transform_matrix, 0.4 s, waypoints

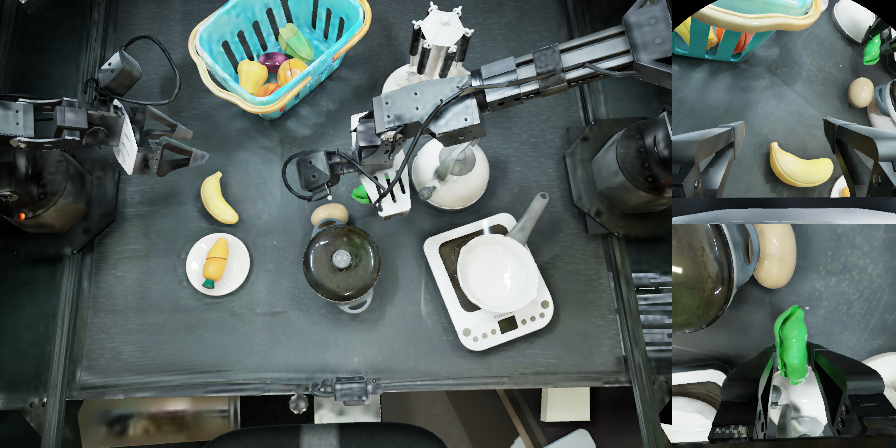R -21 -58 59, 0 1 -100, 98 21 0, 27. L 46 223 95, 14 -80 -58, -77 -46 44, 62. Camera -292 10 792, 28 0 -96, -3 -100 -1
right matrix: -0.205 0.979 -0.001 -0.021 0.979 0.205 0.010 -0.058 0.010 0.001 -1.000 0.059; gripper: 0.027
left matrix: 0.618 -0.773 0.143 0.046 -0.389 -0.458 -0.799 0.223 0.683 0.439 -0.584 0.095; gripper: 0.062

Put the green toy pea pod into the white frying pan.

right matrix: -0.207 0.978 -0.002 -0.073 0.978 0.207 0.014 -0.102 0.014 0.001 -1.000 0.120; gripper: 0.017
